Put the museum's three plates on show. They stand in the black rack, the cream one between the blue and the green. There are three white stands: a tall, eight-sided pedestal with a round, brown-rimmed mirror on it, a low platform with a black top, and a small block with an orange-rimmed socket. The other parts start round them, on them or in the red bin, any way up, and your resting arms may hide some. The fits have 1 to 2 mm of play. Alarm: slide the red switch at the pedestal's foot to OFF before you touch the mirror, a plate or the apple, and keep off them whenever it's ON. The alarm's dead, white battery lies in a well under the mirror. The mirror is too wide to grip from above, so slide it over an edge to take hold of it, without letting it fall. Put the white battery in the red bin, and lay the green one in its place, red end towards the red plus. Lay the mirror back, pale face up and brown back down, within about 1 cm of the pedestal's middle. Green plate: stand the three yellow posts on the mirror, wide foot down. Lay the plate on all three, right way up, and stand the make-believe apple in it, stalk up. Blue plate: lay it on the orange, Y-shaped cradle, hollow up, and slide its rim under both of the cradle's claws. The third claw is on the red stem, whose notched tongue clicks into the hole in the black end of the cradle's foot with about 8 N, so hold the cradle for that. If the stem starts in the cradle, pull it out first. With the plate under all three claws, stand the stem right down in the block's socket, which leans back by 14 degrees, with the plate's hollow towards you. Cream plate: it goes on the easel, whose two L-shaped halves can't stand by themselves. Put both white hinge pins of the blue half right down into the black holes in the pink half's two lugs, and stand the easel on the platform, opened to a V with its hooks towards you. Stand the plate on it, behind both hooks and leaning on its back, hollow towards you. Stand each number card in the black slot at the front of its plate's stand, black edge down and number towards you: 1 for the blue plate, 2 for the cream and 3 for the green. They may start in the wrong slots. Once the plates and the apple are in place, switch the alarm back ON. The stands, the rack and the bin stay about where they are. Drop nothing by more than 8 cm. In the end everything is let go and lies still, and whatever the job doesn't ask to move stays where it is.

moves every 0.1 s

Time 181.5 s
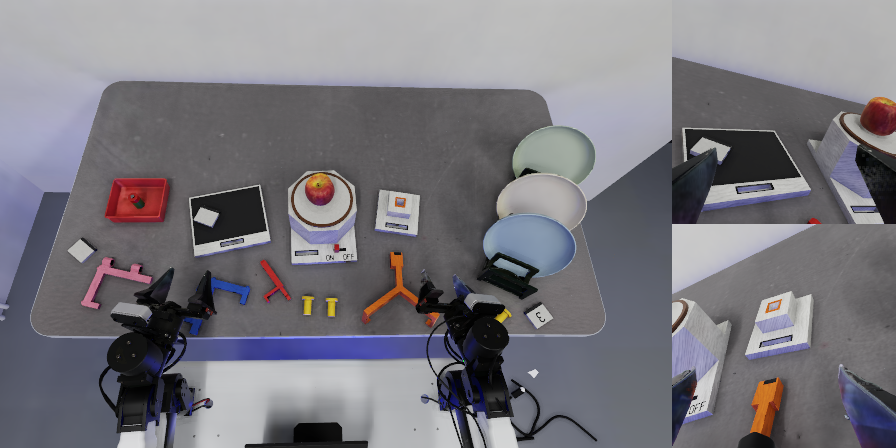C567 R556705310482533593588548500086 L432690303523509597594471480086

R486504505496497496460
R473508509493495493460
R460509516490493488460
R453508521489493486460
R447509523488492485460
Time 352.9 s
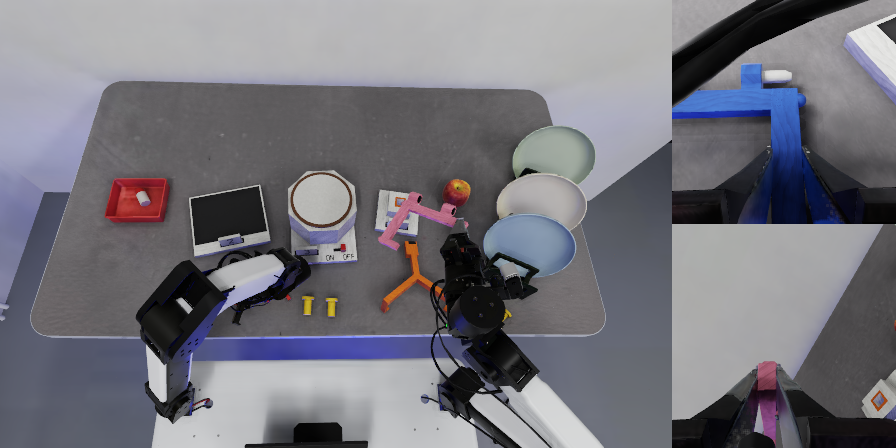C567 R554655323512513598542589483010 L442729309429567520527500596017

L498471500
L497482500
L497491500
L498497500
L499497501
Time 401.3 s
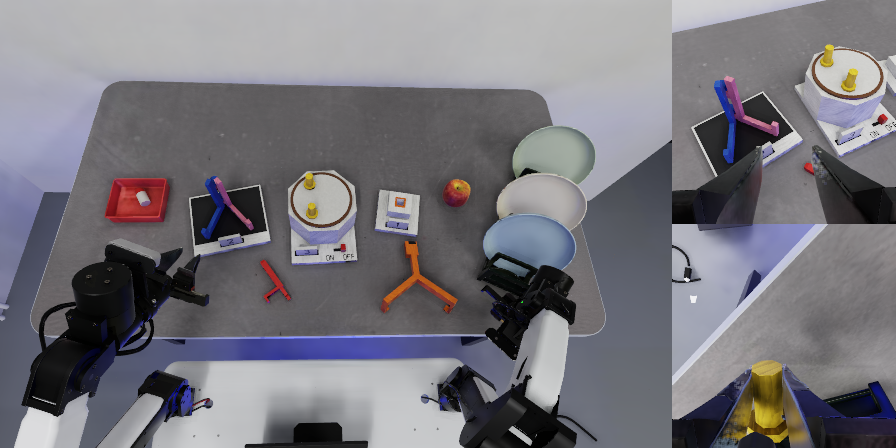C567 R609725291512598514434498575017 L441658301530556577593502463030

hold
hold
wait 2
R487495510500504507490
R475490520501508513490
R459485530502514521490
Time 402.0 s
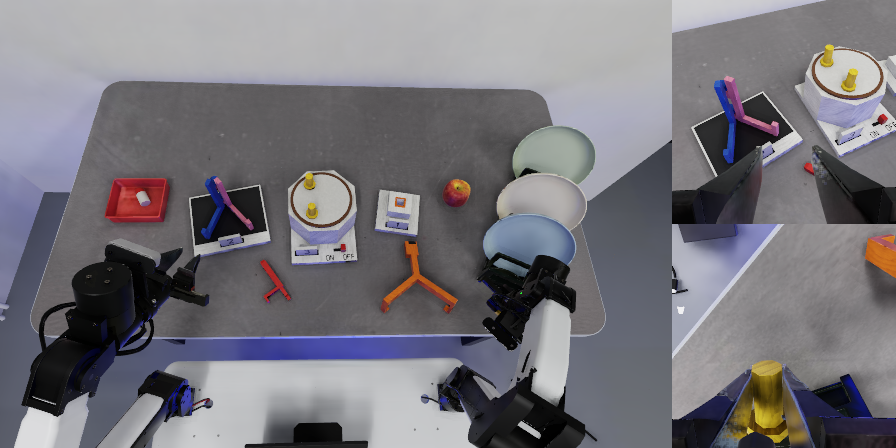C567 R603722296503599514437491577017 L441658301530556577593502463030

R450482535501518526490
R444480538501520529490
R443480538501521531490
R442480538500521532490
R442479539500521533490
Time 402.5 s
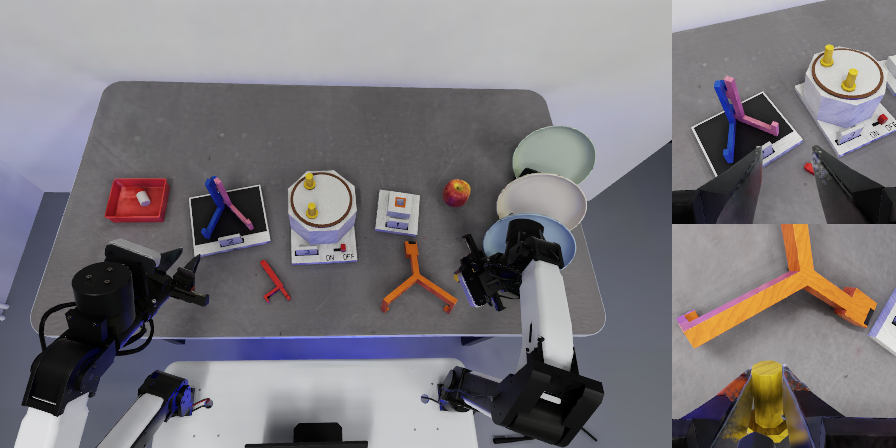C567 R576716312465592519470469590017 L441658301530556577593502463030

R442478540501522534490
R443477541502522535490
R443477543502522536490
R442478542501522537490
R453482535500518531490
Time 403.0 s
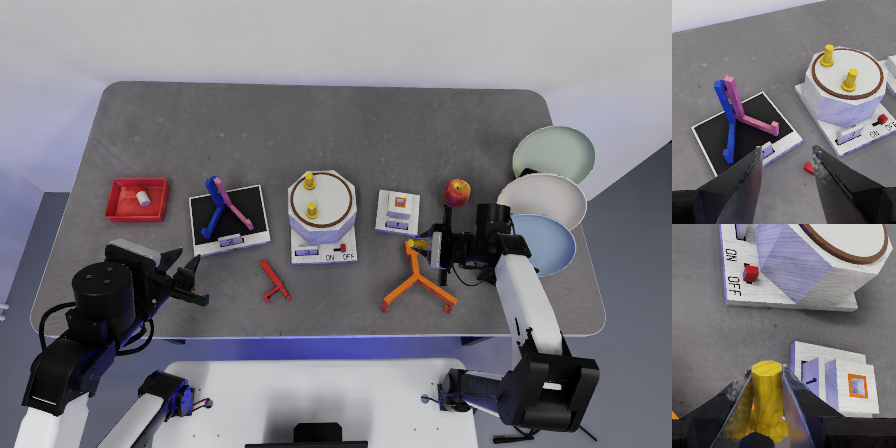C567 R546709328433564537517465592017 L441658301530556577593502463030

R465483530501514525490
R472486525501512521490
R472487524501511520490
R472488524501511520490
R473488525501511520490
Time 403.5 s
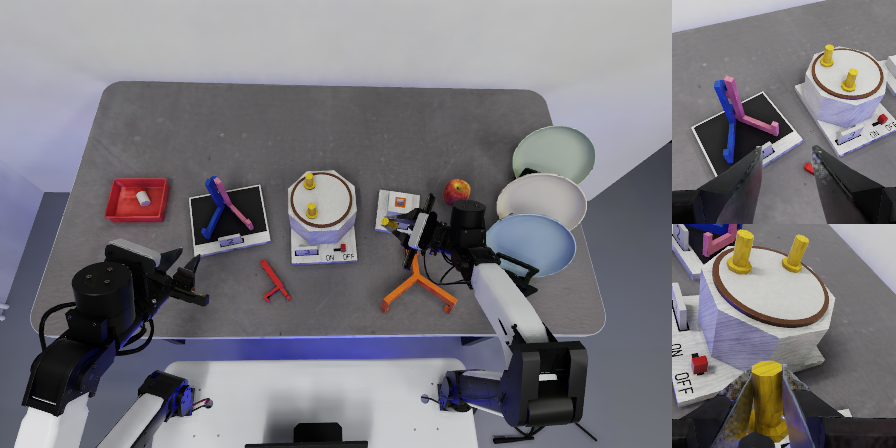C567 R530704338424542549542474587017 L441658301530556577593502463030

R474488525501511519490
R475488526502511519490
R465486534502514525490
R456484542502518531490
R459491540502518531490
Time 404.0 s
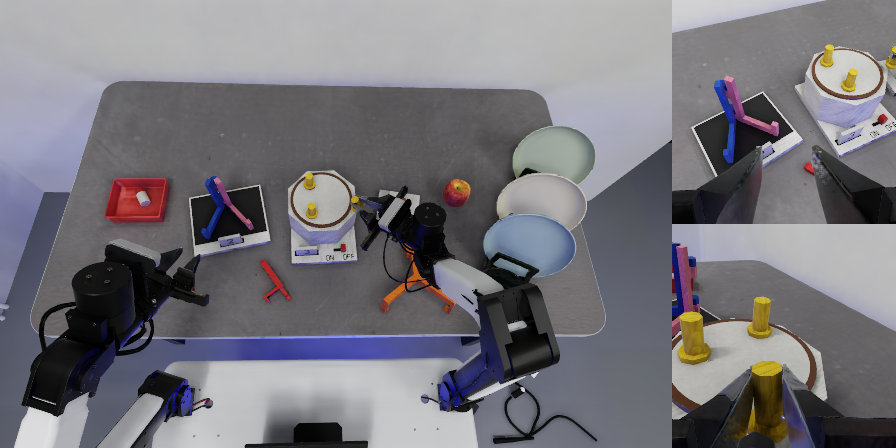C567 R509702351424517563563494577017 L441658301530556577593502463030

R469496535503516528490
R486504522503510518490
R497509510503506509490
R502504504502502504490
R502500502501502502490
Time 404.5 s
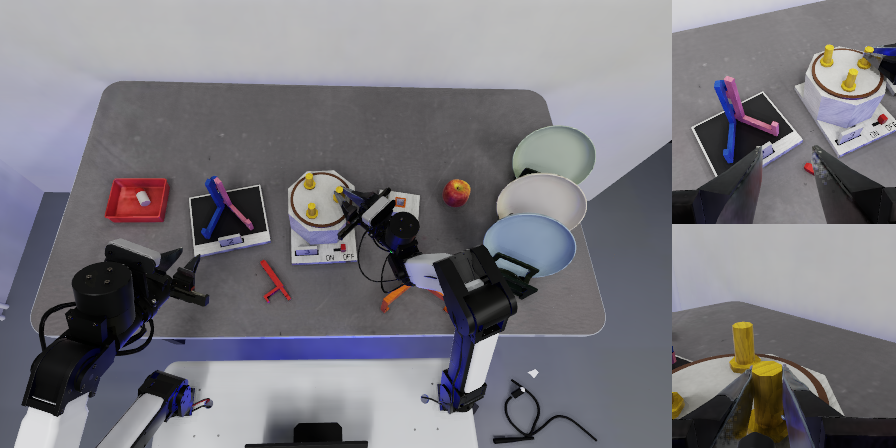C567 R502705358430502571571506570017 L441658301530556577593502463030

R502501501
R503501501
R503501501
R502501501
R502500501
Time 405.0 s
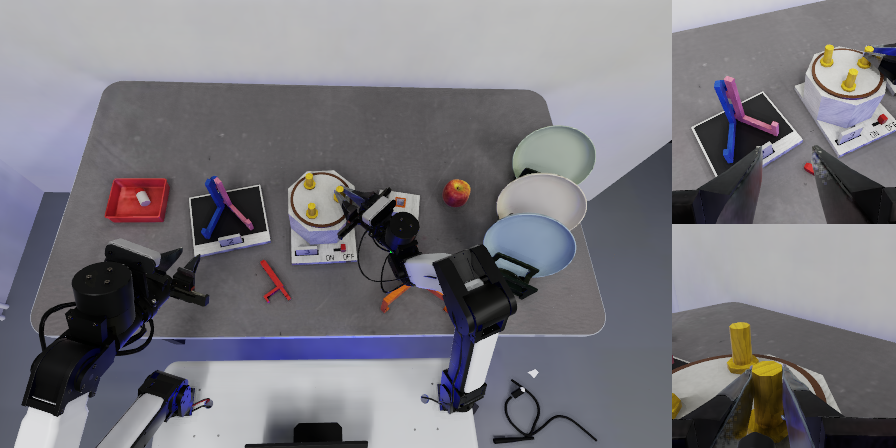C567 R502705359431502572572507569017 L441658301530556577593502463030

hold
hold
hold
R500500500501500500518
R500500500500500500518
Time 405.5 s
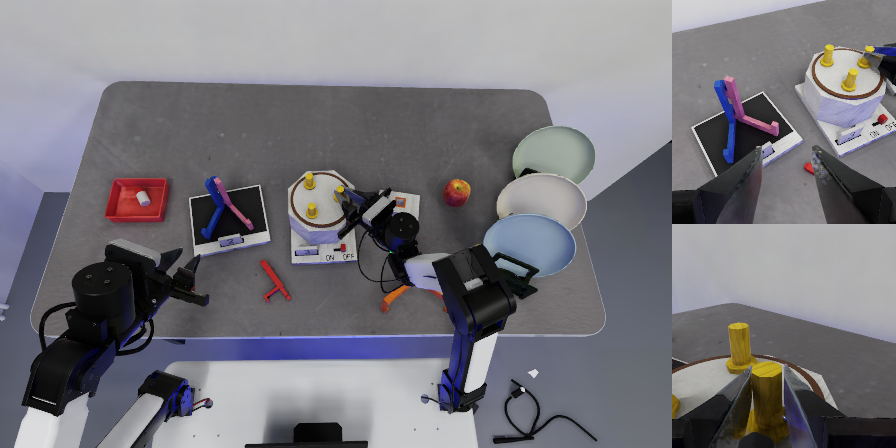C567 R502705359431501572572507569025 L441658301530556577593502463030

R500500500500500500515
hold
R509501490
R518502480
R528501471494502498500
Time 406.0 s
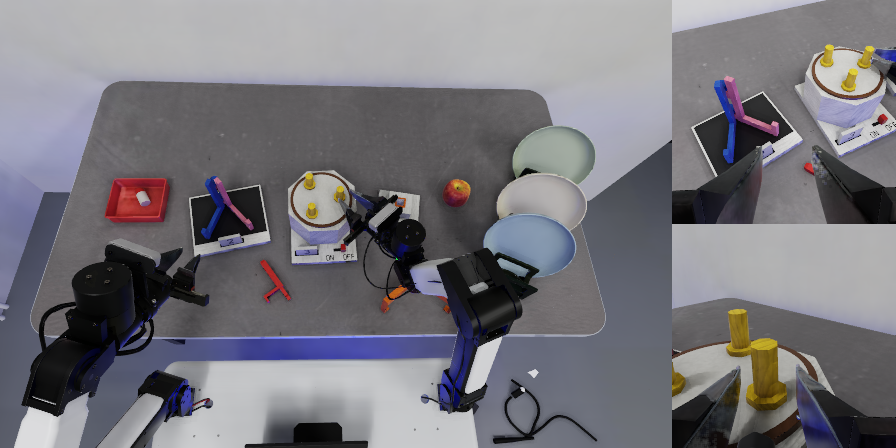C567 R507706354432504574574508567033 L441658301530556577593502463030

R532501467488504495500
R527505475483506493500
R519511483480507492500
R517513486479508492500
R517513486480508492500
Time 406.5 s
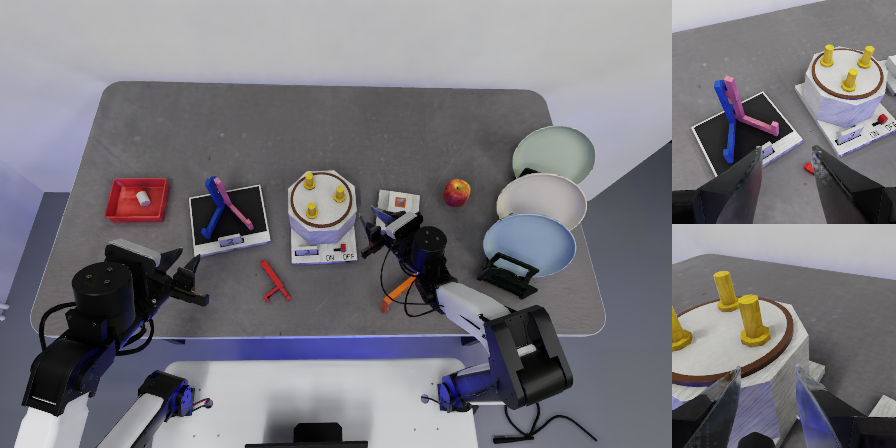C567 R519707344442529576581515556033 L441658301530556577593502463030

R523515481473510489500
R528514477467513487500
R533515472463515486500
R534519468461516485500
R535517467461516485500
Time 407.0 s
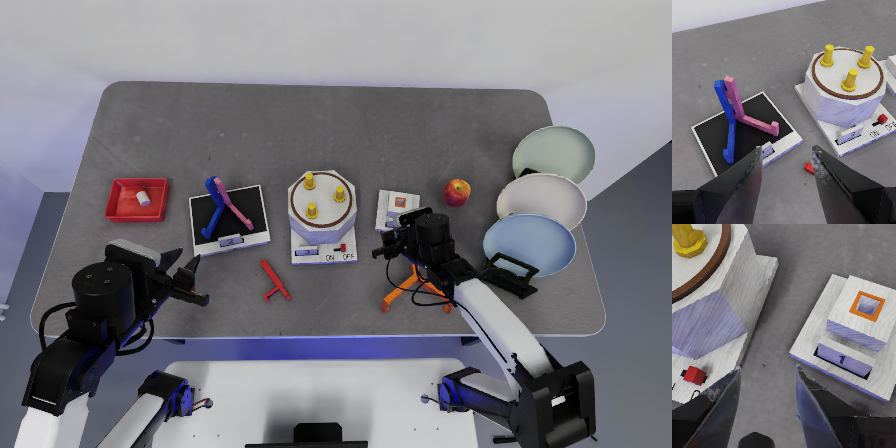C567 R533712333469575559594517528033 L441658301530556577593502463030

R535514467461516485500
R535513466461516485500
R536512465462516485500
R531509470468514487500
R525506474474512490500
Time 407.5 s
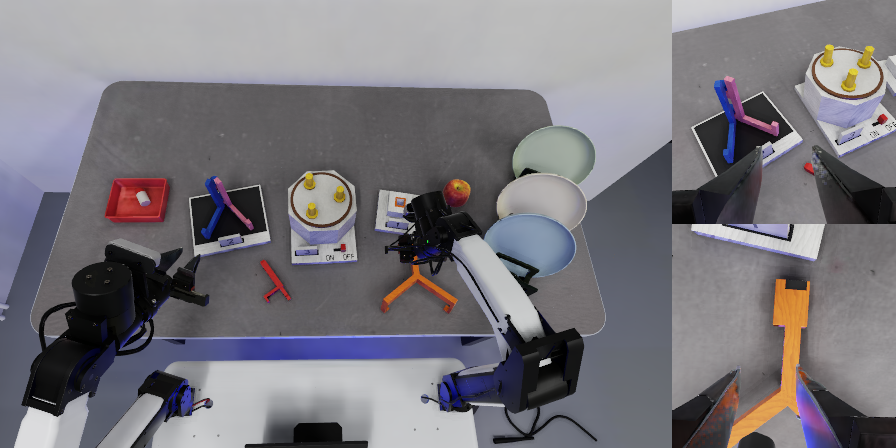C567 R548716320499599513600501500033 L441658301530556577593502463030

R514501485485507494500
R506498493494503497500
R502497499
R501497501
R500497501
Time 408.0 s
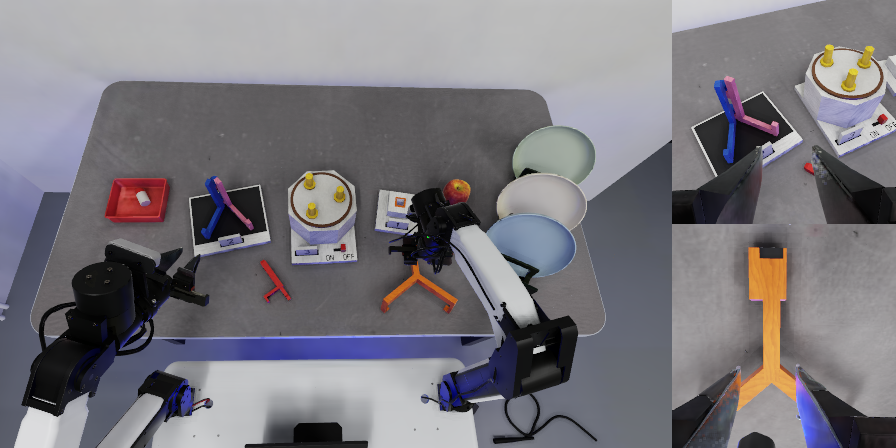C567 R551716317504600504600496496033 L441658301530556577593502463030

R500497501
R500498500
hold
hold
R501511502500500500505
R501524503500500500505
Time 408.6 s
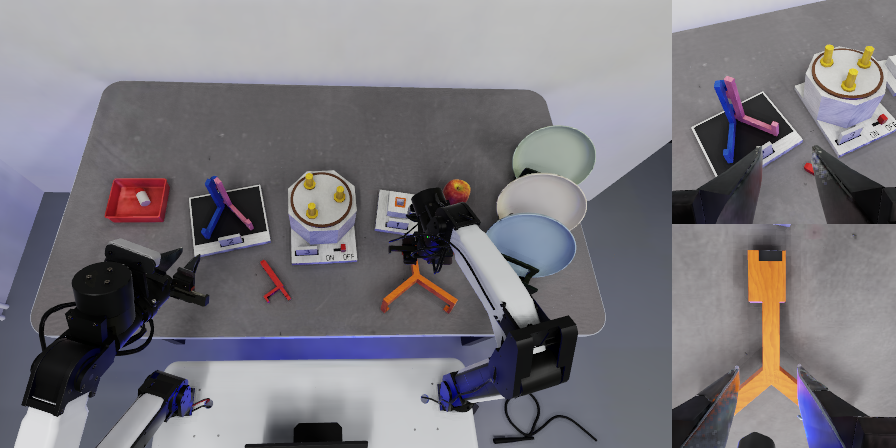C567 R551718317504600504600496496036 L441658301530556577593502463030

R500532503
R500533504
R500529504
R500527503
R500516502
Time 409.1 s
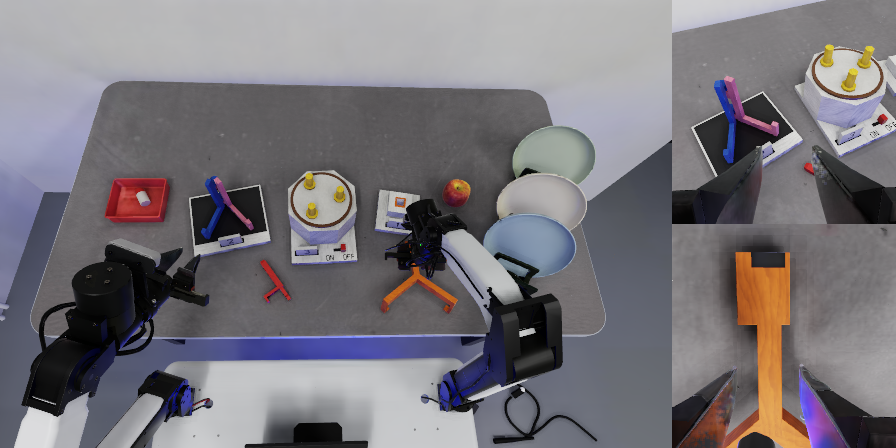C567 R551731318504600504600496495037 L441658301530556577593502463030

R500508501
R500503500
R501502499
R501503498
R500503498
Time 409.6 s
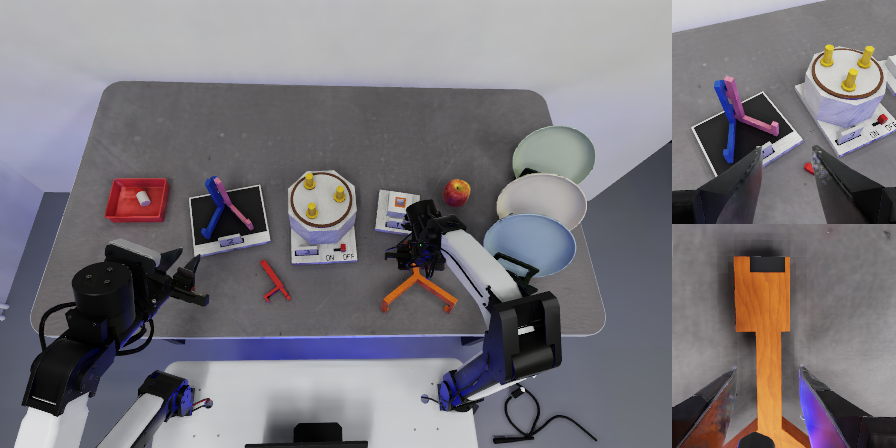C567 R551732319504600504600496495037 L441658301530556577593502463030

R500502499
hold
R500501499500500500462
R500500499500500501462
R500500500500500501476
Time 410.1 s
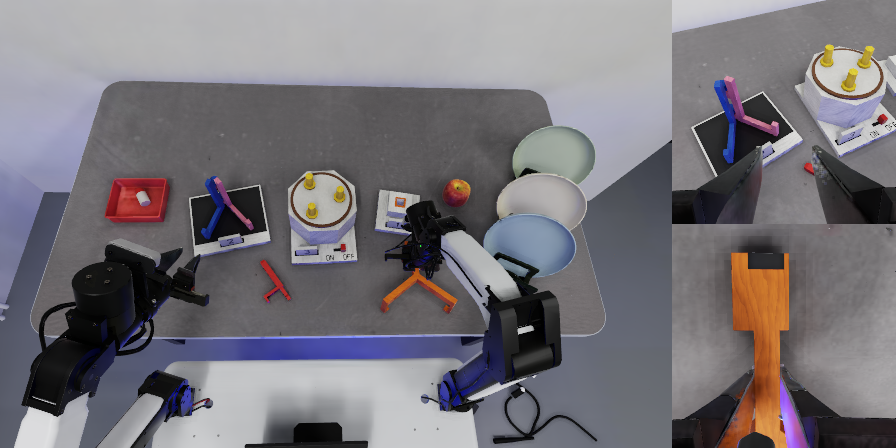C567 R551732318504600504600496495014 L441658301530556577593502463030

R499499500500500500487
R499499500500500500487
R500499500500500500487
R500489500
R500478500
R500472500
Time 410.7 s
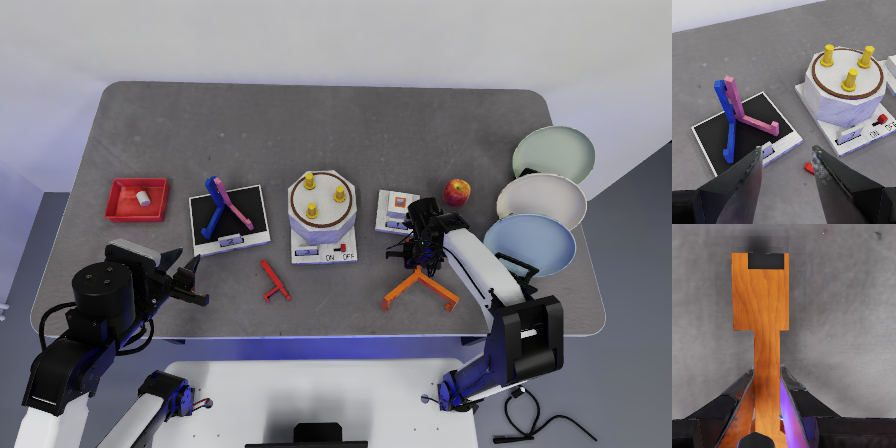C567 R551728319504600504600496495014 L441658301530556577593502463030

R500473499
R500484498
R499493499
R499498500
R499498501
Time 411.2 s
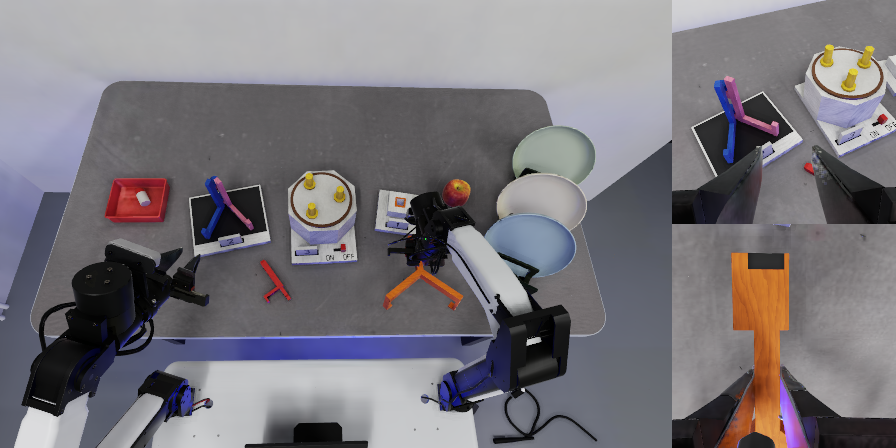C567 R551723318504600504600496496014 L441658301530556577593502463030

R500498501
hold
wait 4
R488487502505497508490 L511501500494502490508
R476474503509494516490 L522502500488504480508
R461458505514489527490 L534502500482506469505
